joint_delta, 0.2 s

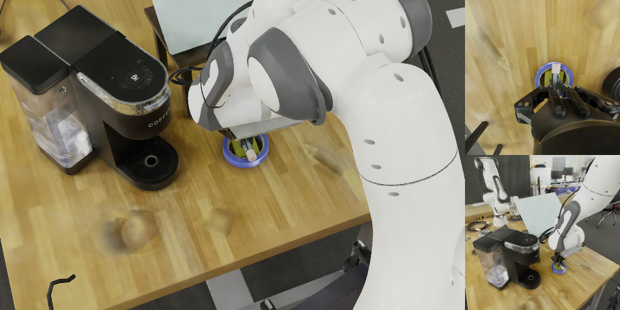R joints 5 34 -11 -126 16 160 -5, 533 -72 38, 0 1 -100, 27 96 1, 18. Camera -106 384 1176, 46 -30 -84, -55 -84 0

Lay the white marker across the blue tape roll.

R500500500500499500500482
